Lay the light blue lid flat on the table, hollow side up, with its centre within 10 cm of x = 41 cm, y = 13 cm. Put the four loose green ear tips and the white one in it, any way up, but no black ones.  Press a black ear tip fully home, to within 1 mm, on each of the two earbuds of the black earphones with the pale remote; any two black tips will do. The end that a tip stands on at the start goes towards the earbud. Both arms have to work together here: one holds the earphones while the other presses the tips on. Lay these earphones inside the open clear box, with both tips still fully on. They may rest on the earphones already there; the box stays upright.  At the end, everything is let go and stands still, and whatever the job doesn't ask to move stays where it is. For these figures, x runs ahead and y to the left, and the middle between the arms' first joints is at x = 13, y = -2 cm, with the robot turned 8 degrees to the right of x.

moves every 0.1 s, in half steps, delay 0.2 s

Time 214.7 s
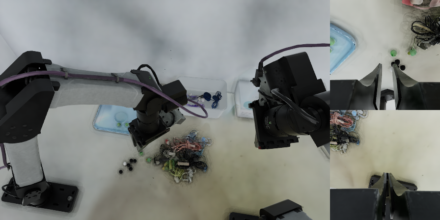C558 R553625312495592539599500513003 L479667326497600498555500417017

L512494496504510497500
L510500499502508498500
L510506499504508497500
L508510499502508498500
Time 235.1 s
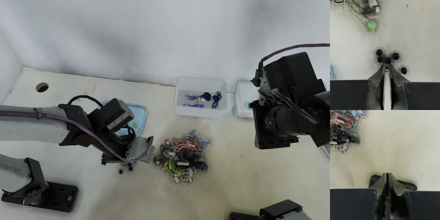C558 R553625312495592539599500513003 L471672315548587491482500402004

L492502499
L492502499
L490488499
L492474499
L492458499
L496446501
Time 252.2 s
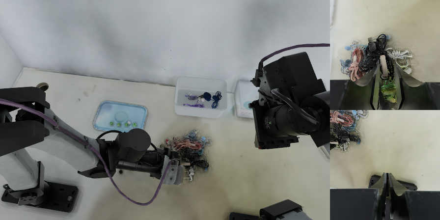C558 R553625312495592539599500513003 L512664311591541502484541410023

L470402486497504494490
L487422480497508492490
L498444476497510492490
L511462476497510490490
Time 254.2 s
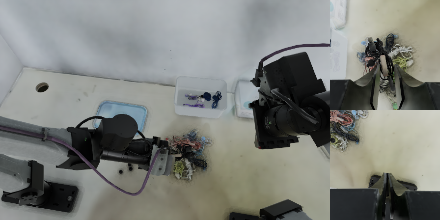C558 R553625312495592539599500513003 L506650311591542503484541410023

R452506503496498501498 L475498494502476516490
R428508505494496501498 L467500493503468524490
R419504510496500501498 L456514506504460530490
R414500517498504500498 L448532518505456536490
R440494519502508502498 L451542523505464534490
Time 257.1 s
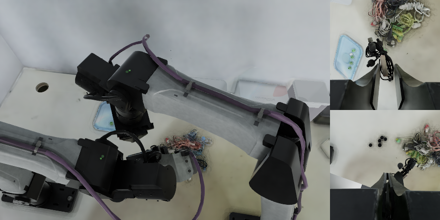C558 R478632317487596524595505531003 L491646306539574555532545417023

R490528489493500495498 L425514529520478540490
R493528491493500495498 L430512531520480538490
R491534493493500495498 L434510530520482538490
R491538493493500495498 L438508531520482538490
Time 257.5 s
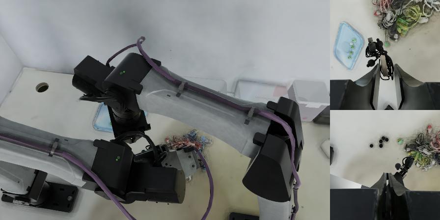C558 R477634317487596523595505531003 L488647307528577558537547420023

R491540493493500495498 L438506531520482538490
R491538493495500497498 L440506529519486536490
R493534493495500495498 L442504529519492534490
R495530493495500495498 L446504528519494532490
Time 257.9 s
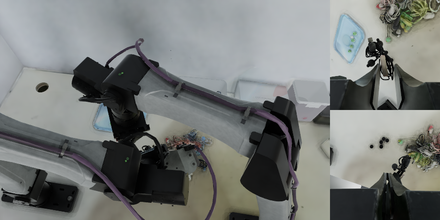C558 R476636317488597523595505531003 L487648307521578559540549422023

R495528493495500497498 L449502528519496530490
R495526493495500497498 L451502527519496530490
R495526493495500497498 L452502529519498530490
R497522492495500497498 L455502525516498526490
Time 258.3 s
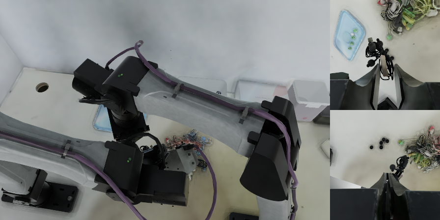C558 R476637317488597523595504531003 L486648307518578560540550423023

R497516492 L461498522513498520490
R499508496 L468498515509498517490
L475500510506500513490
L482502505503500510490
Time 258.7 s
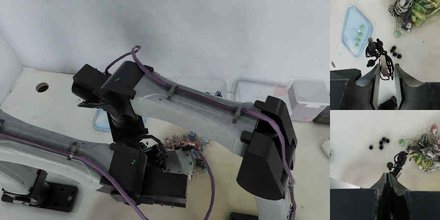C558 R476639316489597521595503532003 L483648309513575565537557427023

L490502501
L494504501
L498504498
L498504498
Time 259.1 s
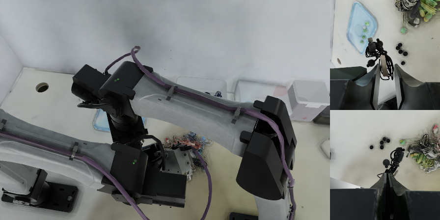C558 R476639316489597521595504531003 L480647310509574567535560428023

L498504498
L498504498
L498504498
L498504498
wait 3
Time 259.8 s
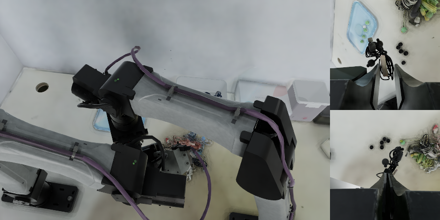C558 R476639316489597521595504531003 L480648310509574567535561428023

hold
R496502503
R493506505
R493506505
R493506507
R491504507
R491500507
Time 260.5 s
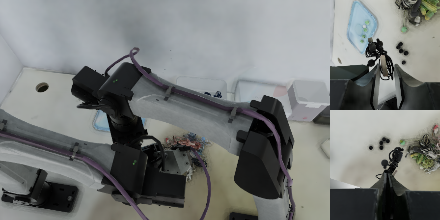C558 R475641316491597520595503531003 L480648310509574567534561428023

R493500507
R495500507
R495498507
R495498505
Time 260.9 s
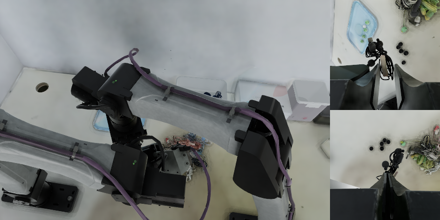C558 R475641317490597520595503531003 L480648310509574567534561428023

R495498505
R495498505
R497498505
R496496503
R498496500
R498496500
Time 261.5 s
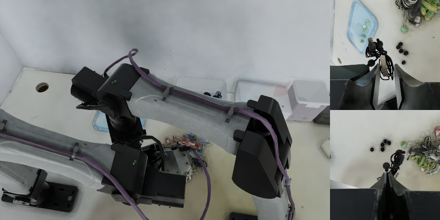C558 R474642317490597521595503531003 L480648310509574567535561428023

R498496502
R498496502
R498496500
R500496500
hold
hold
R500498502
R500500502
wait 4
R500502502
R500504502
R498506502
R498506502
R499508504
R499510504
R499510504
R500510502
R502510502
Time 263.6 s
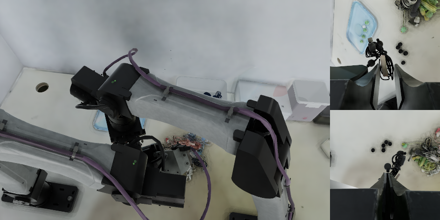C558 R474641317489597521595504532003 L480648310509574566535560428023

R502510502
R502510502
R502510502
R502510502
R502510500
R502508500
R500506500
hold
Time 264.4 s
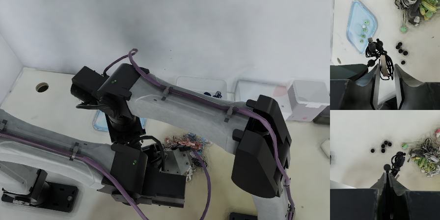C558 R474642317489597521595504532003 L480648310509574566535560428023

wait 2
R500502500
R500504500
R498508502
R498508502
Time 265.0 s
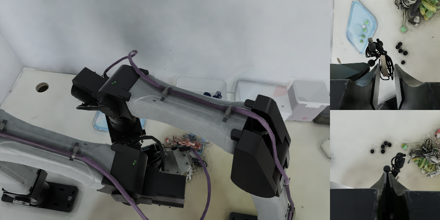C558 R474643317490597521595503532003 L480648310509574566535560428023

R498506502
R498504502
R498502502 L501498504
R498502502 L501496504
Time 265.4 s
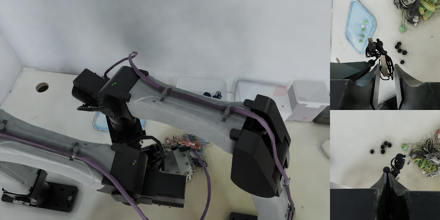C558 R474644317489597520595504532003 L480648310509575566535560428023

L501496504
L502496502
L500498502
L500498502
L501498504
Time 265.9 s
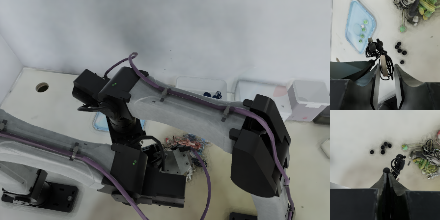C558 R474644317489597520595504532003 L480648310509575566535560428023

L502498502
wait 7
R498496500
R500492500
R498492500500500500514
R498494500500500500514
R498494500500500500511
R500492500
R502490500
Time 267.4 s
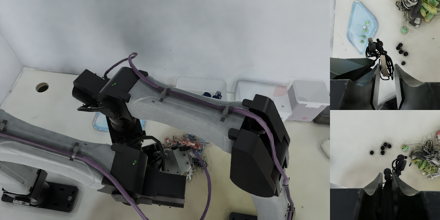C558 R474645318490597520595503532016 L480648311509573567535561429023

R502490500
R504482497
R507478495
R509468493
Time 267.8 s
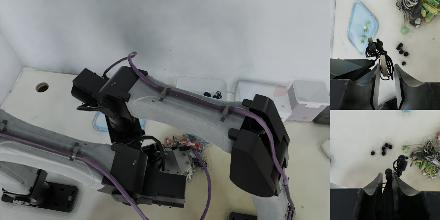C558 R473644318488597521595504532016 L480648311509573567535561429023

R512462488
R516452484
R523448480495500495500
R525466480495502493500
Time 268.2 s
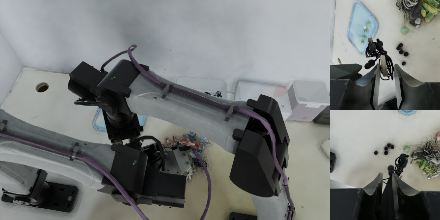C558 R472638319486596523595506532016 L480648311509573567535561429023

R525484480495502491500
R523498480495500491500
R520498483495500493500
R516498486495500495500
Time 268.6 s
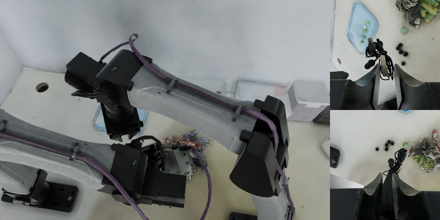C558 R473634318486596523595506532016 L480648311509574567535561429023

R514496486497500494500
R512496488
R506496489
R503496493
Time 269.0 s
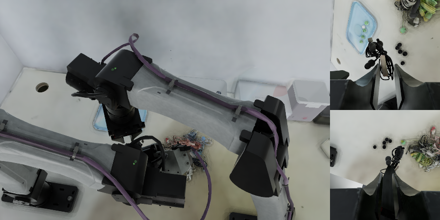C558 R474634317489597521595504531016 L480648310509574566535560428023

R502496498
R502496500
R502496502
R500496502
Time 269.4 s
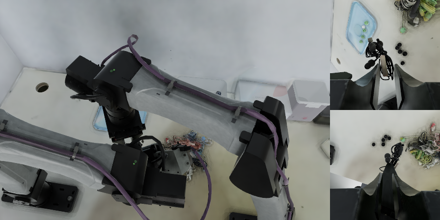C558 R475634316490597521595503531016 L480648310509574566535560428023

R502496502
R500496502
R500496500
R500496500
R500496500
hold
L497492490503514493490
L493484481506528487490
R517484493500496502500 L488478475509540478490
R534472487503492504500 L493468477512546470490
R556458480505488503500 L503464490513542466490
R565452476504484501500 L510466499513538468490
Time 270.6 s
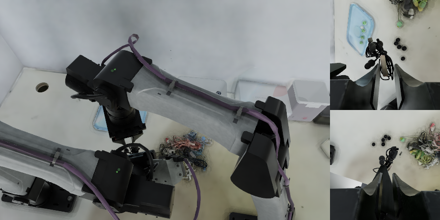C558 R476632316489597521595504532016 L476647306522574564524560423023

R560462481504484501500 L514470502514532472490
R564470481504482497500 L513470504514532472490
R569474478501480494500 L511468506514532470490
R564478481501482494500 L509468509512530470490
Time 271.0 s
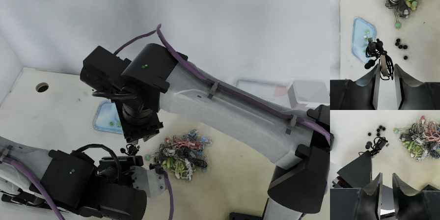C558 R485622311482595525592507538016 L474643305540569560514561422023

R568474478503478495500 L514462510512530470490
R573474475503474495500 L516462510512532470490
R567478476503474495500 L513468508510530472490
R554486480504474497500 L510462515501534467490
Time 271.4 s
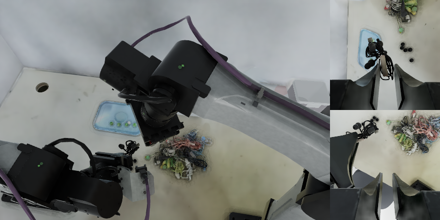C558 R494616308480594526589507545016 L473640306554563557508563423023

R542500482504472497500 L509456521491538465490
R524514486501476494500 L508450529487540464490
R511518492499480496500 L513448522485544464490
R497518496497484496500 L522456513487546468490
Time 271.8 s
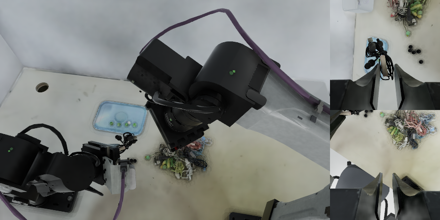C558 R504611304476593529583505555016 L469634313568555548506561421023

R493520497498486498500 L525464508490548471490
R477532497500482502500 L529462504492548471490
R465548497503478504500 L531454504493548467490
R442562502505476507500 L533446501495548464490
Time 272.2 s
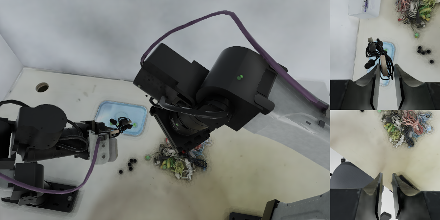C558 R506613303477593528581502559016 L466631320576554537503554416023

R420568508505474509500 L533438503499546464490
R417560514506478513500 L536436499503544465490
R410564519506480511500 L533428507505544465490
R406574520505482509500 L529424516505542465490
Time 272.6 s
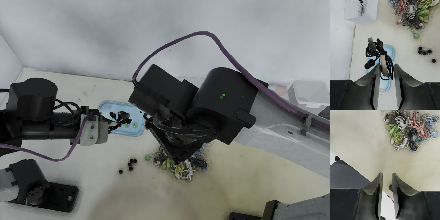C558 R502620302475593528576501565016 L465631324581552526499547412023

R410576517503482506500 L523424521507538467490
R410578517503482506500 L520426523505540467490
R408578520505482507500 L514428526503544465490
R414574517503484508500 L510430529503540467490
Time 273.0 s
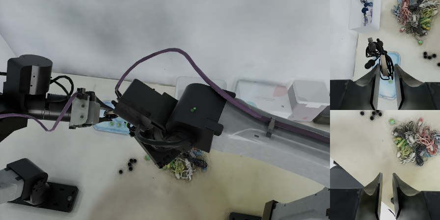C558 R493629304472592528572501570016 L465625330588545516494543410023

R414580517503484508500 L511436521506540469490
R412582517503484508500 L510440511506538469490
R417578514503484508500 L507440507506534471490
R417582512503482506500 L508452497506526475490
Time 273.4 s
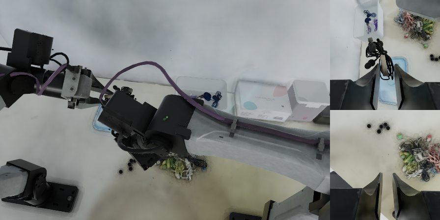C558 R484637306469591528568500573016 L465620339592539503487539409023

R415584513505482505500 L510466482507520479490
R419580512503482506500 L509472476505514481490
R427578511503484506500 L508472483506510483490
R437568511503486508500 L506472487506508485490
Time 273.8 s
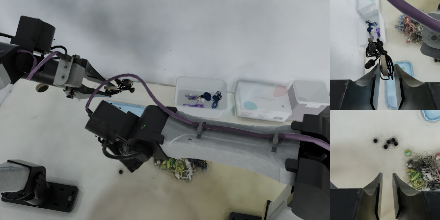C558 R474649308467590528563499577016 L465617342594533495480541411023

R441560509503486508500 L506474489504506485490
R452554505501488506500 L505476491504504487490
R464556501501490504500 L503480493504504489490
R472554500498490502500 L503486493503502493490
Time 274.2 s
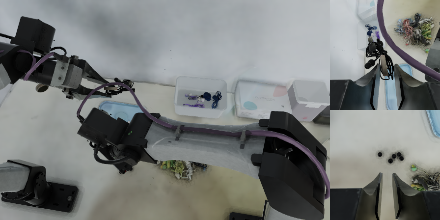C558 R468654310464589529561499579016 L466615340595530493480542411023

R477556497498492500500 L502494498
R481558495498492500500
R483560494498492498500
R483560494498492498500 L500504502
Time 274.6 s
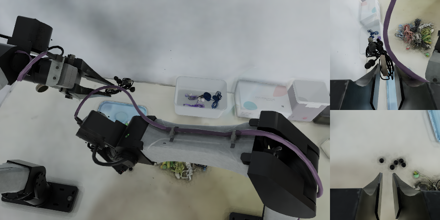C558 R467657310462588530560499580016 L466613339596527492480543412023

R483558496498492500500 L500504502
R485552496498492500500 L500504502
R487546496498494498500 L500504502
R483540496498494500500 L500504502
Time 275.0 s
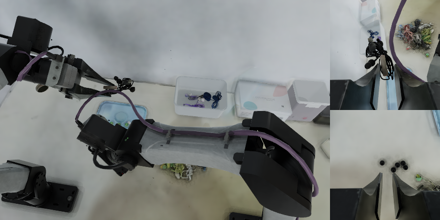C558 R467660310463588529560499580016 L466613340596527492480544412023

R486540498498494500500 L500504500
R486538498498494500500 L500504500
R487540496496494499500 L500506500
R491536495496494499500 L500506500
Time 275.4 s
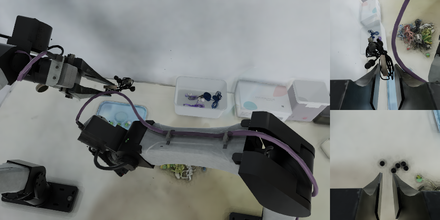C558 R466660310462587530560499580016 L466613340596527492481544412023

R493522495498494498500 L500504500
R493506497 L498504500
R494496499
R496496499
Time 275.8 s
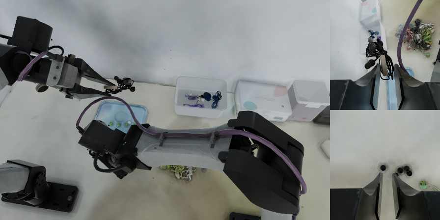C558 R465665310463589528558499581016 L466613340596527492481543412023

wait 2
R496504499
R493512497
R493518495
R492522497
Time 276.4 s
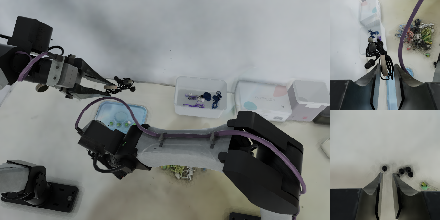C558 R465666309462588527557499582016 L466613340596527492481543412023

R496518499
R500516500
R502516502
R504518501
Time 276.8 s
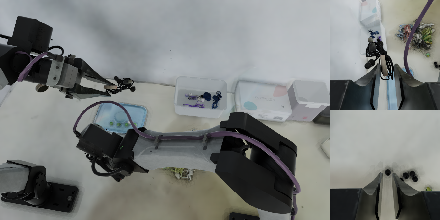C558 R463668309461588527556499583016 L466613340596527492481544412023

R506520501
R508520499
R506518499
R506516501
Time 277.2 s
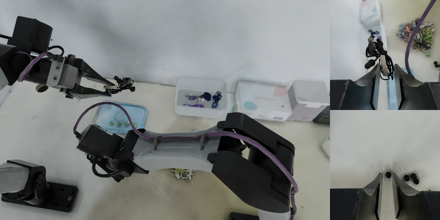C558 R463669309461588527556500583016 L466613340596527492481544412023

R506516501
R506518501
R508516501
R508512501
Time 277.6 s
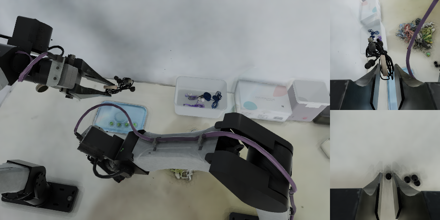C558 R463670309461588527556500583016 L466614340596527492481544412023

R508510501
R508508499
R508508501
R508508501
R508508501
R508508501
R506508501
R506508501
R506508499
R506508499
R506508501
R506504499
R508500499
R506500501500502498484
R506502499498502498484
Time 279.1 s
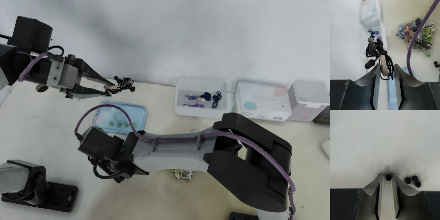C558 R463671309461588527556500583016 L466614340596527492481544412023

R506502499498502498494
R506502497
R506502497
R506502497
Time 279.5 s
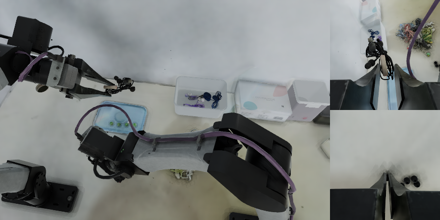C558 R463671309461588528557499582004 L466614340596527492481544412023

R506486497
R506474497
R506458497
R506442499
R504442499
R498442502
R491444505503500508497
